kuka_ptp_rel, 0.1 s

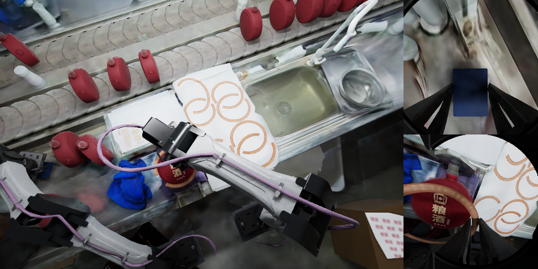R joints 35 97 80 -68 10 13, 281 -19 168, 16 -10 -98, 35 -92 15, 13. L joints 35 157 141 -52 -12 -26, 478 554 33, 19 38 -91, 89 -45 0, 61. Camera 151 -3 764, 27 -11 -96, -39 -92 0

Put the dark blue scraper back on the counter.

R: PTP_REL {A1 0.09, A2 0.38, A3 -0.50, A4 0.94, A5 0.01, A6 0.10}
R: GRIP(10.2)
L: PTP_REL {A1 -0.01, A2 0.09, A3 -0.41, A4 0.48, A5 -0.01, A6 -0.01}
L: GRIP(58.4)
